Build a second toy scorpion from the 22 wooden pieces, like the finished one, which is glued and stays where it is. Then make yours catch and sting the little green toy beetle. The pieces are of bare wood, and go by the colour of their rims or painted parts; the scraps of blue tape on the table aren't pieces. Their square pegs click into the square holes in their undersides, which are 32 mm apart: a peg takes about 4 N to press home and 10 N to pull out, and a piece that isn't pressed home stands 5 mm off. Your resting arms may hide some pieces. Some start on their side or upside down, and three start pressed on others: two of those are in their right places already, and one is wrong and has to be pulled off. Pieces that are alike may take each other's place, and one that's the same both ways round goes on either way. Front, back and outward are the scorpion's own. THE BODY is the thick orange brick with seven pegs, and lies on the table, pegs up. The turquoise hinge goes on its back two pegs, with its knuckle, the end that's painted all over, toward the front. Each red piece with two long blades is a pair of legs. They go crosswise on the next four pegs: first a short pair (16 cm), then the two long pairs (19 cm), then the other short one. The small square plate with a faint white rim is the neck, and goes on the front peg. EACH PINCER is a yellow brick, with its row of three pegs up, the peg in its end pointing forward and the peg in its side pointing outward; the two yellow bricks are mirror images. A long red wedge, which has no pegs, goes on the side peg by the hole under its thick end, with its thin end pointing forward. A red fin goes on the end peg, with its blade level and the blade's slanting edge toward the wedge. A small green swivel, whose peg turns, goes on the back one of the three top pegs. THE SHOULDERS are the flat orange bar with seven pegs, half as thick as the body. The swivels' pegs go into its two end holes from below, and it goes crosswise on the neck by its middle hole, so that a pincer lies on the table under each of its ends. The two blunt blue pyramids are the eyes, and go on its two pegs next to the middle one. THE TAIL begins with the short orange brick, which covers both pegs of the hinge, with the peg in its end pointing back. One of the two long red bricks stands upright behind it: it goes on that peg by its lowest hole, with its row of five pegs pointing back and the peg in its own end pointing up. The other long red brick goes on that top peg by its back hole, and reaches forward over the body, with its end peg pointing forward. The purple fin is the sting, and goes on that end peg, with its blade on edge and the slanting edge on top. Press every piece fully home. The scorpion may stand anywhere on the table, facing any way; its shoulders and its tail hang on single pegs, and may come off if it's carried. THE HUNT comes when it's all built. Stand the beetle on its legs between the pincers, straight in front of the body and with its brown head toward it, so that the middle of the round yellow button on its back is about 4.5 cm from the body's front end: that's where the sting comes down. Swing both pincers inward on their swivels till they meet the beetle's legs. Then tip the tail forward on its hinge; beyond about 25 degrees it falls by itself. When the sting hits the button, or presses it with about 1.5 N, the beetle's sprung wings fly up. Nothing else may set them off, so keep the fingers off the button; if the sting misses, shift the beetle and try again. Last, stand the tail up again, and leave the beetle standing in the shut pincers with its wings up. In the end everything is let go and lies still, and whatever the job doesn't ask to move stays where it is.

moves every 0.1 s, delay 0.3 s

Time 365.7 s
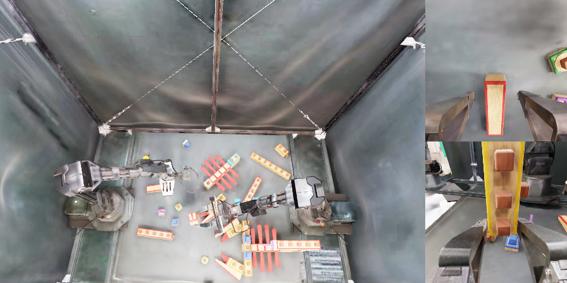C564 R484772287403502476476502597030 L454798334502600500487500599056

L493507500499500503500
L494506500499500503500
L493507500500500503500
L494506501500500503500
L492511501500500504500
L489516501499500505500
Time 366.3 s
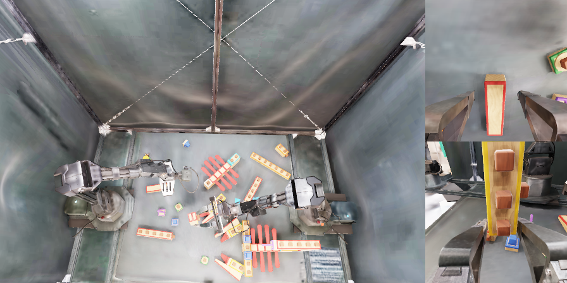C564 R484772287403502476476502597030 L454798333502600500487500599056

L489522500499500505500
L489525501499500504500
L490524501499500504500
L491522501500500504500
L491518500500500503500
L492516500499500503500
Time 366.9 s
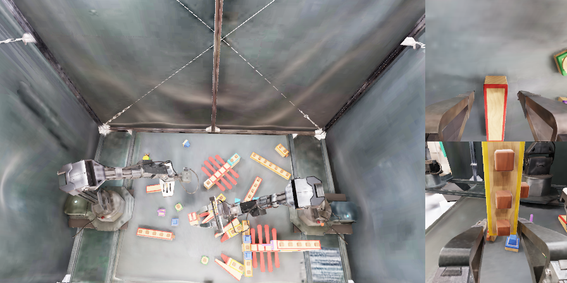C564 R484772287403502476476502597030 L453803334500600500487500599056

L492512500499500503460
L491510500499500504460
L491508499499500504460
L491508500499500504469
L491508500499500504469
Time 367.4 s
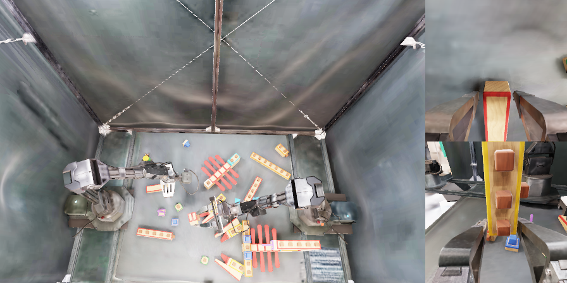C564 R484772287403502476476502597030 L453807334500600500487500599037

L492507500500500503469
R499498500502500501490 L492502500500500503490
R499497502503500502490 L492498500499500503490
R499496504506500502490 L492488499499500503490
R498493508508501503490 L495478500
R498491512511502503490 L502469503
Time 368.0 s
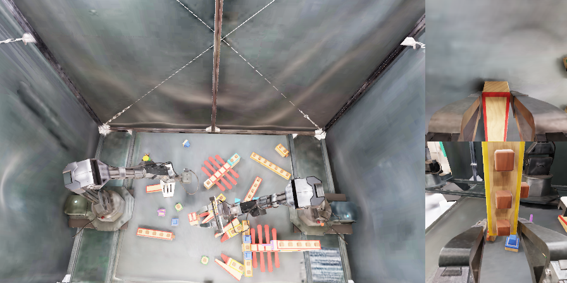C564 R484772287403502476476501597030 L453807334499600500487500599031

R497489514512503504490 L506464504501499500490
R497490511510503503490 L506472504
R497490511510503503490 L507472502500497501490
R497489512511503503490 L508468500500496501490
R496487515512503504490 L511462500500495500490
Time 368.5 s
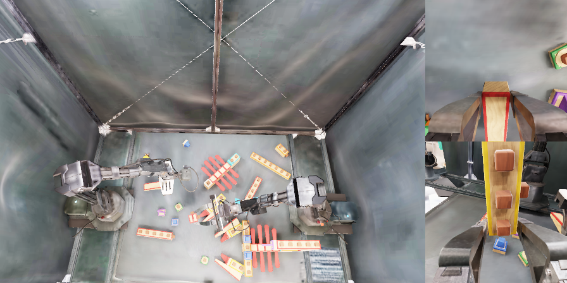C564 R484770289403502477477486596030 L453795334499600499486500599031

R497491512508502503490 L508474501501497500490
R497489512508503503490 L507475499500495501490
R496487512510503504490 L509470499500492501490
R496485513513503504490 L512462498500490501490
R497488511508502503490 L509474499501494501490
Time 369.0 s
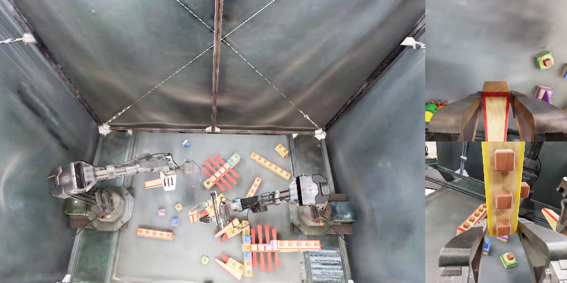C564 R484767293402503480480470593030 L457782334500600499480500598031

R497487513509503503490 L509474497501492501490
R496487514512503503490 L511471496500489501490
R496485514513503504490 L513467496500488501490
R497484515515503504490 L515467495500485501490
R497483516516504504490 L517467493500483502490
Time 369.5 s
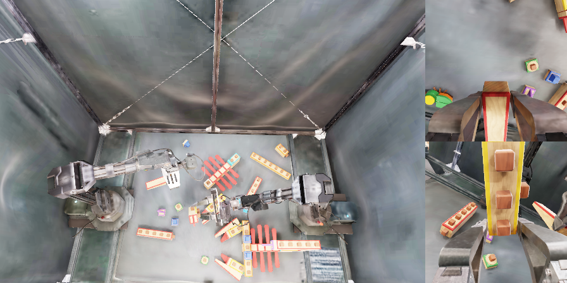C564 R483764296402502483483454587030 L461768333500600499466501594031

R497485514512503503490 L513477494500487502490
R497485516513504503490 L514479493500486502490
R497483518517504504490 L517476492500483502490
R497480520520505504490 L520474489500480502490
R498480521520505504490 L520474489500480502490
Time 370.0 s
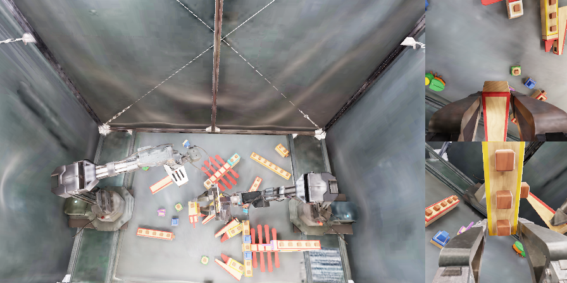C564 R483759301401502487489433573030 L467753330500600499443501582031

R499480522520505503490 L519478488500479502490
R499480521520505503490 L519480488501479502490
R499481520519504503490 L518482487501480502490
R500482519518504503490 L517483486500480502490
R500484517517504502490 L515486487500480502490
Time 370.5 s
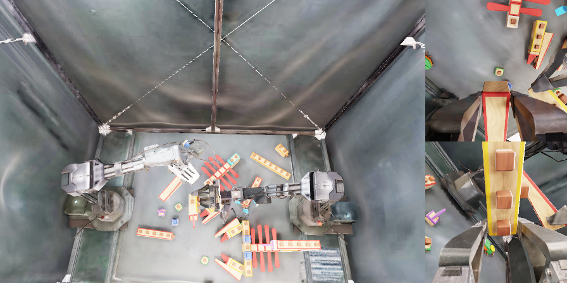C564 R483753307400502492495414550030 L474742325501600498421502562031

R500484517516504502490 L514488487501481502490
R500487516514504502490 L512491488501482502490
R500488515513504502490 L511494488501483502490
R500490515512504502490 L510497490501484502490
R500491514511503502490 L510499490501485501490
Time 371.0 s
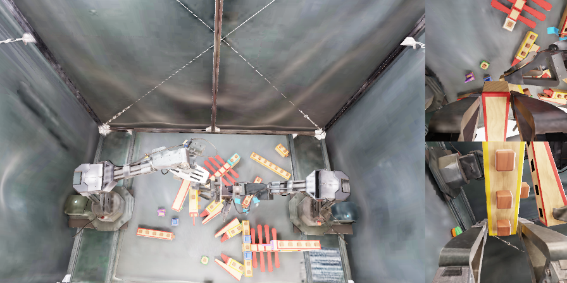C564 R484748313400501497498403523030 L480734318501600498406501534031

R500497513509503501490 L508504491501487502490
R500501512508503501490 L507507492501488502490
R500508509505503501490 L505514493501490502490
R499515507 L504518495501492501490
R499518505 L502516498501495502490
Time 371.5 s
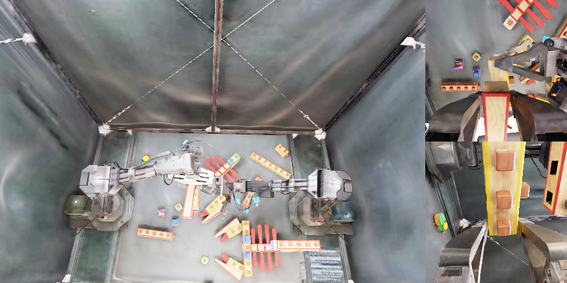C564 R485747317400501501499400504030 L484732312501600498401501511031

R499518505 L499515499
R499515504 L498514501
R499516504 L498514501
R499513504 L497509501
R499512504 L497509502
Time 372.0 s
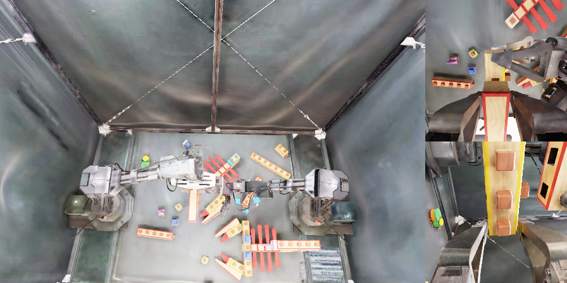C564 R485749318400498502502400500030 L486737310500600498400500502031

R499512504 L497510501
R500512504 L497510501
R499511504 L498508501
R499510504 L498507502
R499510504 L497507502
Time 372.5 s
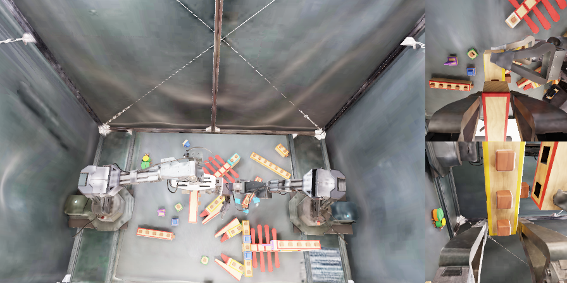C564 R485751318400498502502400500030 L486741310500600498400500502031

R500509504 L497506502
R499508504 L497503502
R500506504 L497502502
R500505503 L497502502
R500505504 L498502502
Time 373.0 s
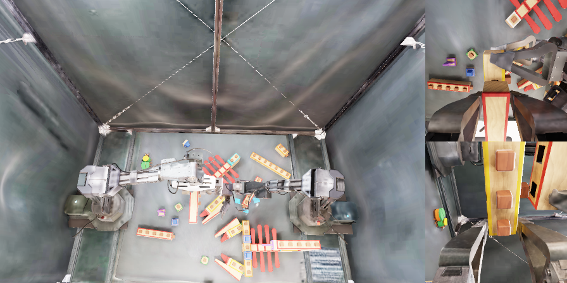C564 R485752319400499502501400500030 L486743310500600497400500502031

R500505504 L498502502
R500504503 L497501501
R500505503 L498502502
R500505502 L498502502
R500505502 L498502501
R500505502 L497502502
R499504502 L498502502
R500504503 L497501501
R500501502 L498502501
L498501501
L498502501
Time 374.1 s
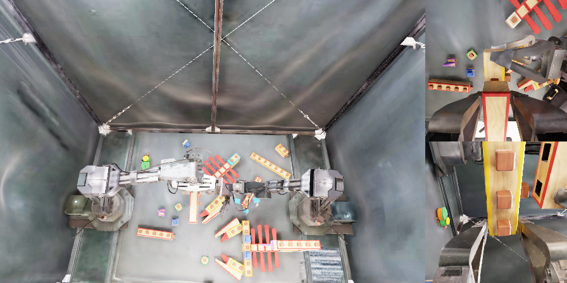C564 R485754319400500503500400501030 L486743310500600498400500502031

L498502501
L498502501
L498502501
L498502501
L498501501
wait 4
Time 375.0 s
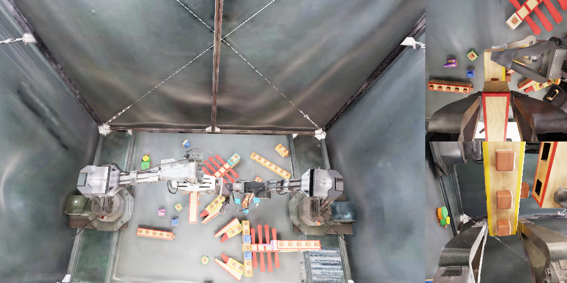C564 R485754319400500503500400501030 L485744310500600499400500502031

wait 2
L500501503
L499502504500499501490
L500503504
L500503505
L500503504
L501502503
L501501504
L501500504
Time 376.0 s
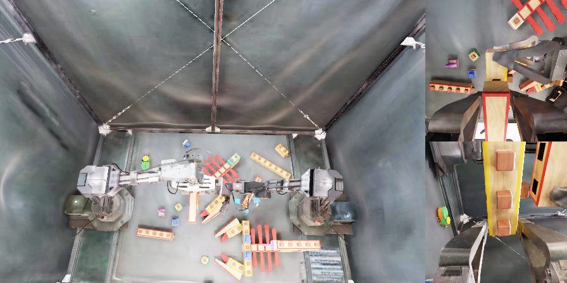C564 R485754319400500503500400501030 L485744310498600499400498502031

L501501504
L501501504
L501501504
L501501504
L501500504
L501501504
L501501504
L501501504
L501501504
L501500504
L501500503
L501500502
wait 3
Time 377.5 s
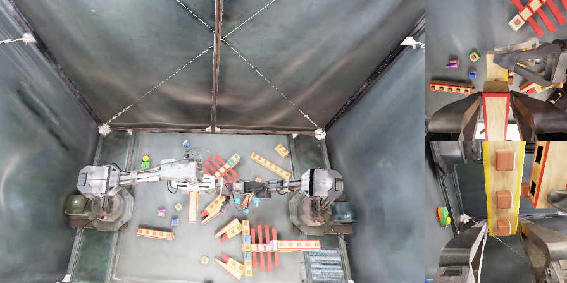C564 R485754319400500503500400501030 L485745311498600499400498501031

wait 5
L501502499500501501490
L501504499499501502490
L501504499
L501504498
L501504499500500502490
L501505499
L501505499
L501504499
L501504499
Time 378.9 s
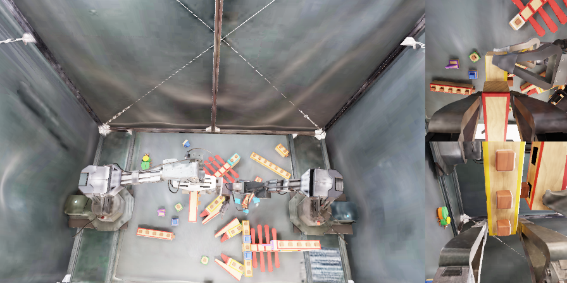C564 R485754319400500503500400501030 L485746311497600498400497502031

L501505499500500502490
L501504499
L501504498
L501501499
hold
L501501499
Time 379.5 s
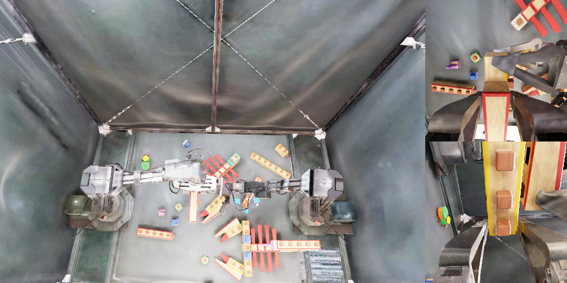C564 R485754320400500503500400501030 L485747311495600498400495502031

L501501499
L501501499
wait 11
R500497501 L500501500
R500497501500500501490 L500503499
R500493501 L499504499501500501490
R499491501500500502490 L499506499
R499489501 L500508500500500502490
R499487500500500503490 L500509499499500504490
R499486500500500504490 L500510500498500502490
R499483500499500505490 L500510501497500500490
R499484500499500504490 L498509500498501499490
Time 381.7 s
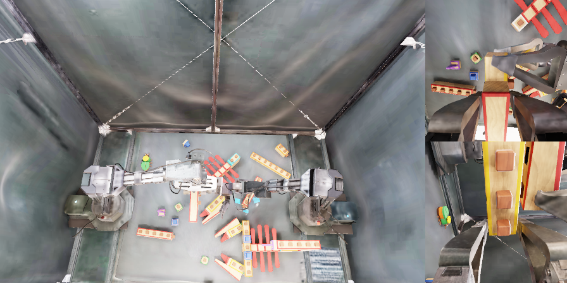C564 R485754320400501503499400501030 L485748312494600499400494501031

R499483502499500505490 L497509498500501499490
R498483501499500505490 L497508497
R498483500499500505490 L497508497501501503490
R498482501499500505490 L498507497500501504490
R498483501499500505490 L499507498500501504490
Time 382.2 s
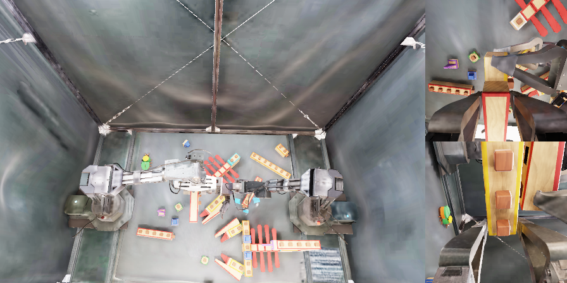C564 R485755320400501503499400500030 L486749311496600498400496501031

R498483501499500505490 L499507498500501503490
R498483501499500505490 L498506498
R498483500499500505490 L498507498
R498483501499500505490 L498507498
R498483500499500505490 L498506498
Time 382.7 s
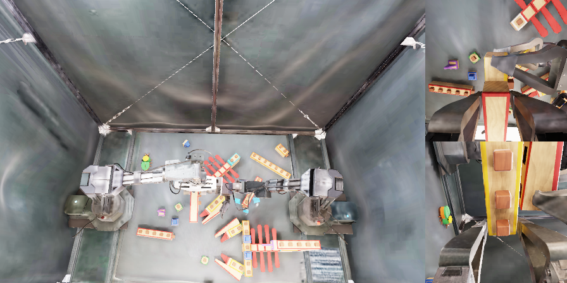C564 R485755320400501503499400500030 L486749311495600498400495501031

R498483500499500505490 L499507498
R498482500499500505490 L498507498
R498483500499500505490 L498507498
R498483501499500505490 L498507498
R498482501499500505490 L498507498
R498483500499500505490 L498507498
R498483500499500505490 L498507498
R498483500499500505490 L498507498
R498483500499500505490 L498507499
R498483501499500505490 L498507499
R499483501499501505490 L498507498501501502490
R499485501499501504490 L498506498503501501490
R499484501499500505490 L498507498503501501490
R499482501500500505490 L498508498503500501490
R498480501500500505490 L498510498504500502490
R498478500499500506490 L498512499505501502490
R498476501499501506490 L498512500502501505490
R497473501499501507490 L498513503498500507490
R497473502499501507490 L497513500495500505490
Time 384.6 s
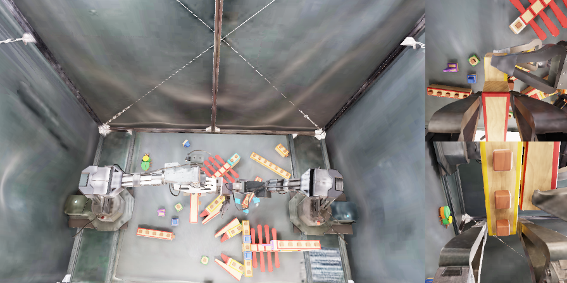C564 R485755320400501502499400500030 L486749311496600504400496500031

R498473502500500507490 L496513498494501501490
R498473501500500507490 L495512497497501499490
R498472501499500508490 L495511496501501498490
R498472500499500508490 L496511498502501502490
R498472501500500508490 L497510499501501506490
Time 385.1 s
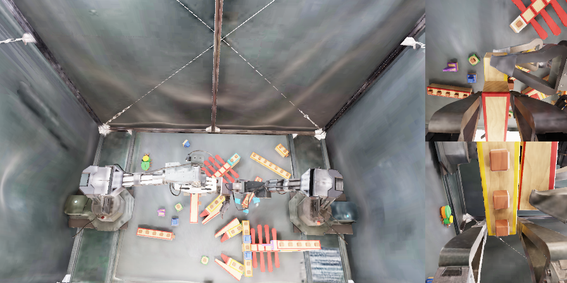C564 R485755320400502503498400500030 L486750311497600501400496501031

R498473501500500507490 L497509500500500506490
R498472500500500508490 L497509500500500505490
R498473500499500507490 L497509500500500504490
R498473500499500507490 L497510500500500504490
R498472500500500508490 L497509500500500504490
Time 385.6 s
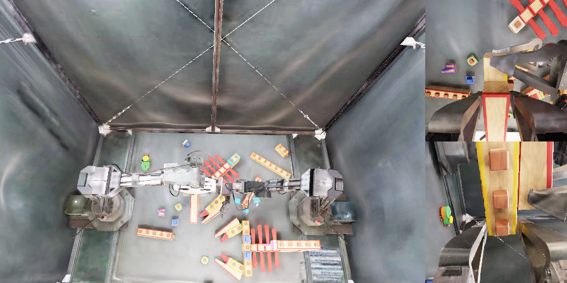C564 R485755320400502502498400500030 L486751311498600503400498501031

R498473501500500507490 L497509500500500504490
R498473501500500507490 L497509500500500504490
R498473500500500507490 L497509500500501504490
R498472500499500508490 L497509500500500503490
R498476501499501507490 L497507499
R499482502499501505490 L497505499
R499487502499501504490 L497504499500501502490
R499491501499501503490 L498502499
R500490501499501504490 L498503498
R500494502499500503490 L498502499
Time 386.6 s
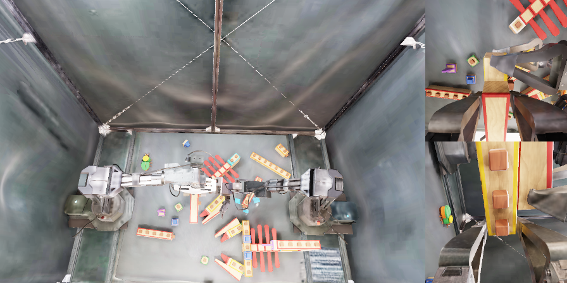C564 R485755320400502503498400500030 L486750311497600503400497501031

R500497501499500502490 L498501499500500501490
R500498500 L499501499
R501502501499500500490 L498500499500501500490
R501504502499501499490 L499498498
R501505501 L498498498
R501506501 L498498498
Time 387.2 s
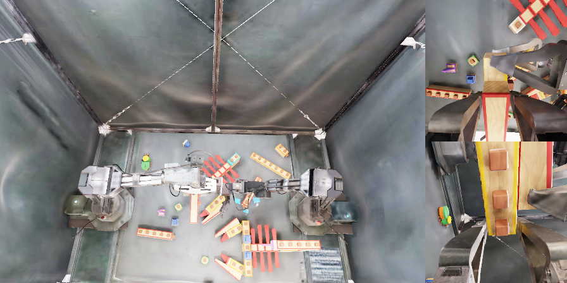C564 R485755320400500503500400500030 L486750311497600503400497501031

R501507502 L499497498
R501508501 L499497498
R502508501 L499496498
R502508501 L499496498
R502509501500500497490 L499497498
R501508501 L499497498
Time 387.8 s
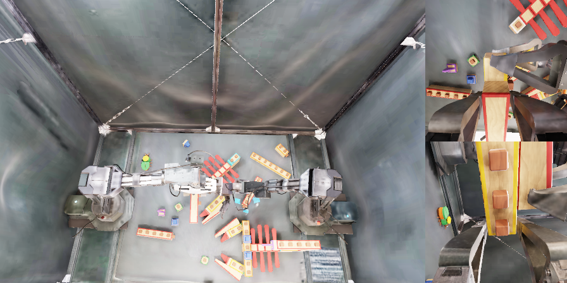C564 R485755320400500503500400501030 L486750311496600503400496501031

R501508502 L499497499
R502508502 L499497499
R502508502 L499498499
R501507502 L499498498
R502508502 L499498499
R502508502 L499497499
R502507503 L499497499
R501505503 L499498499
R501502503500501499490 L499499499
R501499503 L499501499
R500497502 L499502500
R500498502 L498502499499500501517
